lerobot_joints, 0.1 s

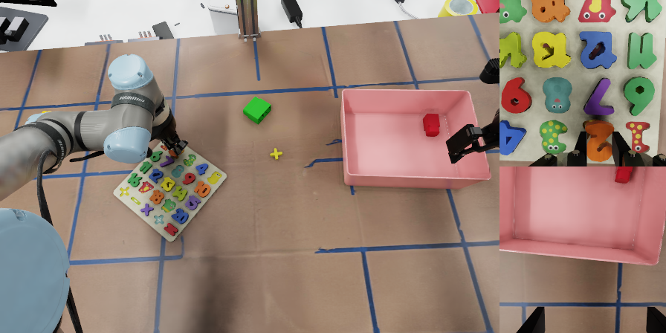R joints 67 -101 114 -104 -90 -23, 427 -410 251, 0 0 -100, 0 -100 0, 87. L joints -92 -120 -101 -48 90 -144, 603 221 28, 0 0 -100, 62 79 0, 25. Camera 186 -21 808, 41 4 -91, -4 -100 -6
{"right_j1.pos": 67.2, "right_j2.pos": -100.6, "right_j3.pos": 113.7, "right_j4.pos": -103.8, "right_j5.pos": -90.2, "right_j6.pos": -22.9, "right_grip.pos": 100, "left_j1.pos": -91.9, "left_j2.pos": -120.5, "left_j3.pos": -101.1, "left_j4.pos": -48.3, "left_j5.pos": 90.2, "left_j6.pos": -143.8, "left_grip.pos": 29}

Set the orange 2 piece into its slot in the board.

{"right_j1.pos": 67.2, "right_j2.pos": -100.6, "right_j3.pos": 113.7, "right_j4.pos": -103.8, "right_j5.pos": -90.2, "right_j6.pos": -22.9, "right_grip.pos": 100, "left_j1.pos": -92.2, "left_j2.pos": -121.0, "left_j3.pos": -101.2, "left_j4.pos": -47.7, "left_j5.pos": 90.2, "left_j6.pos": -144.0, "left_grip.pos": 0}
